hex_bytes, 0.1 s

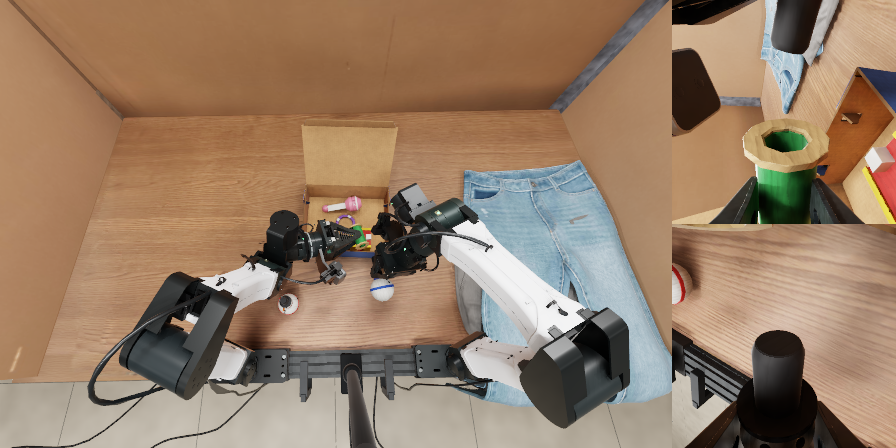R 89 679 150, -44 87 -20, 85 48 22, 30. L 35 681 234, 93 26 26, -21 96 -19, 25. Camera 826, -1 93 36, 100 1 0

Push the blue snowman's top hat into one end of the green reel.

83F8087EC7F580B807CA48088058067FF8057F7D8B
